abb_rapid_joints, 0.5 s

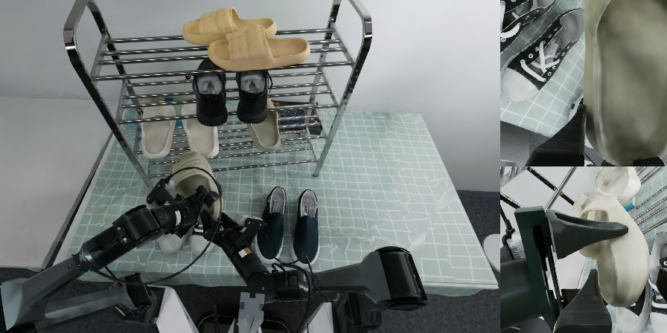R joints 93 89 -55 79 -56 -9, 176 99 260, 78 59 -20, 26 -59 -76, 61. L joints -50 50 -55 18 55 -103, 198 130 264, 56 -38 -73, 45 -60 66, 84. Camera -113 10 907, 57 1 -82, 5 -100 3
T_ROB_R: MoveAbsJ [92.9,88.8,-55.1,79.4,-55.5,-9.2], vmax, fine, tool0;
T_ROB_R: g_MoveTo 61.2;
T_ROB_L: MoveAbsJ [-50.4,49.8,-54.6,17.8,54.6,-102.7], vmax, fine, tool0;
T_ROB_L: g_MoveTo 84.4;

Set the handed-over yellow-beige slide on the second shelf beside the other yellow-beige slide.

T_ROB_R: MoveAbsJ [89.4,91.4,-57.6,76.9,-52.3,-7.6], vmax, fine, tool0;
T_ROB_R: g_MoveTo 60.1;
T_ROB_L: MoveAbsJ [-49.7,50.4,-54.7,17.5,54.8,-100.9], vmax, fine, tool0;
T_ROB_L: g_MoveTo 73.6;
